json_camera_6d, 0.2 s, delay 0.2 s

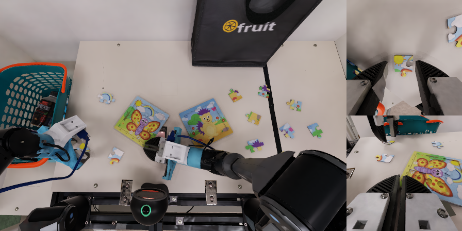R -85 107 557, -90 -9 43, 22 -94 26, 4. L -321 113 552, 2 24 97, 75 64 -17, 52. Camera 585, -1 -28 -96
{"right": {"position": [-0.085, 0.107, 0.557], "rotation": [-0.383, -0.326, -0.864, 0.221, -0.941, 0.257], "gripper": 0.004}, "left": {"position": [-0.321, 0.113, 0.552], "rotation": [0.662, -0.732, 0.162, 0.750, 0.638, -0.175], "gripper": 0.052}}

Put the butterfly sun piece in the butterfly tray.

{"right": {"position": [-0.072, 0.121, 0.580], "rotation": [-0.466, -0.349, -0.814, 0.220, -0.936, 0.275], "gripper": 0.004}, "left": {"position": [-0.320, 0.120, 0.564], "rotation": [0.679, -0.714, 0.172, 0.734, 0.653, -0.188], "gripper": 0.052}}
